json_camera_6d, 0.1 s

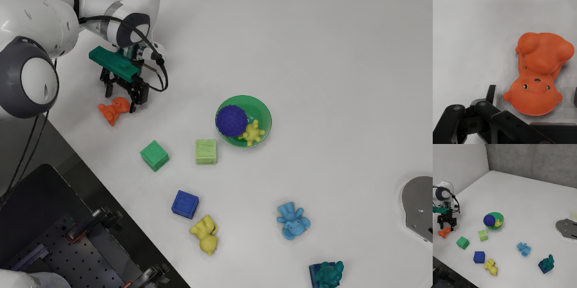R -277 -113 1180, -31 76 56, -83 -51 23, 86. Camera 1082, 0 -35 -94
{"arm": {"position": [-0.277, -0.113, 1.180], "rotation": [-0.462, 0.394, -0.795, -0.829, -0.510, 0.229], "gripper": 0.086}}

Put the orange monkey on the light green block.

{"arm": {"position": [-0.276, -0.113, 1.181], "rotation": [-0.461, 0.401, -0.792, -0.832, -0.507, 0.227], "gripper": 0.086}}
